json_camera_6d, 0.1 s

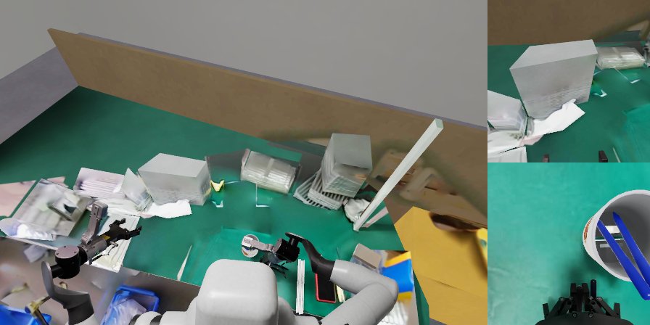R 81 448 1167, -31 49 81, 37 -73 58, 8. L -433 240 996, 33 -21 92, 92 30 -26, 71. Camera 1217, 1 -62 -78
{"right": {"position": [0.081, 0.448, 1.167], "rotation": [-0.874, -0.484, -0.045, 0.372, -0.725, 0.580], "gripper": 0.008}, "left": {"position": [-0.433, 0.240, 0.996], "rotation": [0.220, -0.929, -0.296, 0.917, 0.301, -0.263], "gripper": 0.071}}

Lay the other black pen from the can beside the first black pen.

{"right": {"position": [0.081, 0.454, 1.171], "rotation": [-0.875, -0.483, -0.040, 0.372, -0.721, 0.584], "gripper": 0.020}, "left": {"position": [-0.433, 0.240, 0.996], "rotation": [0.220, -0.929, -0.296, 0.917, 0.301, -0.263], "gripper": 0.071}}
